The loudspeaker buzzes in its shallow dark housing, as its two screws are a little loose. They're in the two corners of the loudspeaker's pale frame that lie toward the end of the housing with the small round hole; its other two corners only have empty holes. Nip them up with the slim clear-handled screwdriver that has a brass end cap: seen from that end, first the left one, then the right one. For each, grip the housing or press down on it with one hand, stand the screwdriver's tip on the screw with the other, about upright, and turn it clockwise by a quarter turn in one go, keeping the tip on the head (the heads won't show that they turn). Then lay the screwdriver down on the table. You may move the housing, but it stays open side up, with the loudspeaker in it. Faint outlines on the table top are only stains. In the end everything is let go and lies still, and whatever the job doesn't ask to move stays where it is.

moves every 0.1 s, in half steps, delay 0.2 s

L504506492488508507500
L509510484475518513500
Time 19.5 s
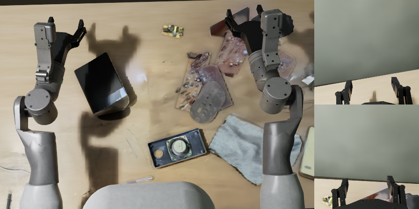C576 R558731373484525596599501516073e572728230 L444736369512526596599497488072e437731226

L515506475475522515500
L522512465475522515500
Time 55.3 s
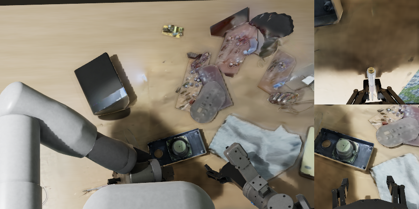C576 R543775281455570556578500563072e596694176 L471792264467594494518500402012e439679293

hold
hold
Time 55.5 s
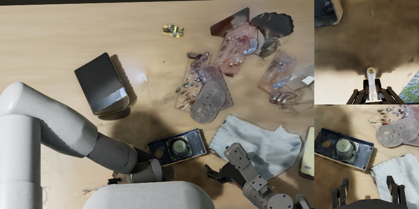C576 R543775281455570556578500563072e596694176 L471792264467594494518500402012e439679293

hold
L502498500500500500514
L502496500500500500507
L502492500500500500509
L504488500
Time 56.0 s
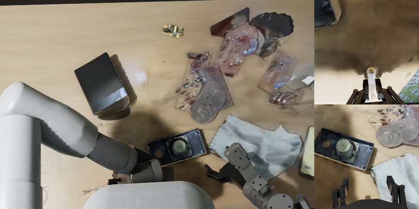C576 R543775281455570556578500563072e596694176 L471792264467594493518499402020e439679293

L506466502502500500516e492484504
L508444504502500500514e492466508
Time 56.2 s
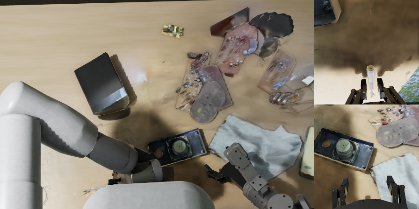C576 R543775281455570556578500563072e596694176 L471791263466594493518499402021e439679293

L510436505500500498528
L512434509500500498521
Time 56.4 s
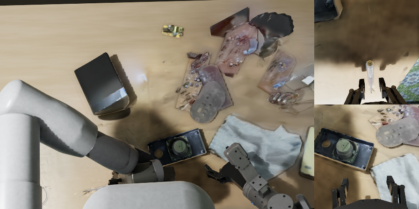C576 R543775281455570556578500563072e596694176 L472785263466594493518499402034e439675294

L508446508502500500530
L508458508502500500520e516448507
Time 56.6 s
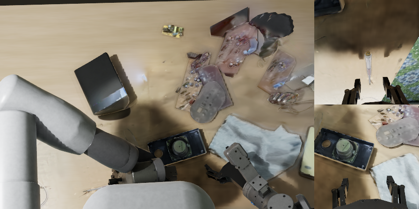C576 R543775281455570556578500563072e596694176 L472781263466594493518499402047e439672294

L504478504500500500512e514466505
L500492506
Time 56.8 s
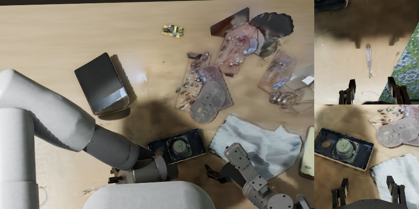C576 R543775281455570556578500563072e596694176 L473775264466594493518499402065e439667295

hold
hold
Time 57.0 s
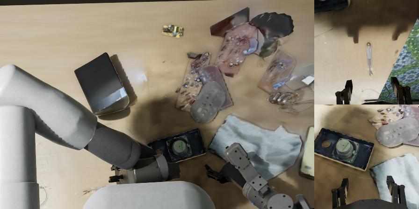C576 R543775281455570556578500563072e596694176 L474774264466594493518500402072e441664296

hold
hold
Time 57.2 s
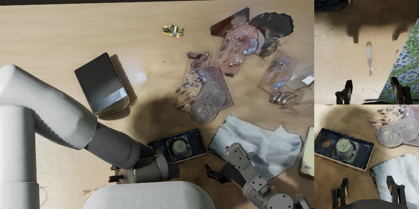C576 R543775281455570556578500563072e596694176 L474773264466594494518500402072e441664296

hold
hold
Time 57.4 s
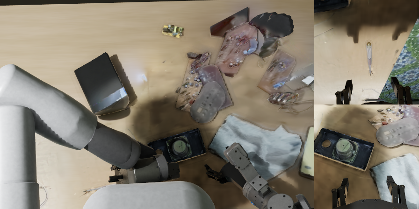C576 R543775281455570556578500563072e596694176 L473773264466594493518500402072e441664296

hold
hold
